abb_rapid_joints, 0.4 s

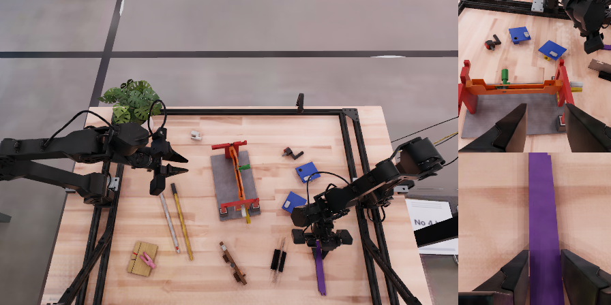R joints 20 92 24 -3 -42 -62, -186 -270 13, -70 1 -71, 1 100 0, 20. L joints 5 57 56 -34 1 -4, 15 143 282, 3 -83 -56, -99 -9 7, 25. Camera -303 8 1029, 43 1 -90, 1 -100 -1
T_ROB_R: MoveAbsJ [20.1,92.0,24.0,-3.0,-41.8,-62.5], vmax, fine, tool0;
T_ROB_R: g_MoveTo 20.4;
T_ROB_L: MoveAbsJ [5.2,56.9,55.6,-33.8,1.1,-3.7], vmax, fine, tool0;
T_ROB_L: g_MoveTo 25.0;

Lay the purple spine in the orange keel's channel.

T_ROB_R: MoveAbsJ [19.9,89.6,24.8,-6.4,-41.8,-62.7], vmax, fine, tool0;
T_ROB_R: g_MoveTo 0.0;
T_ROB_L: MoveAbsJ [2.4,78.0,77.3,-47.7,10.4,-37.7], vmax, fine, tool0;
T_ROB_L: g_MoveTo 22.5;
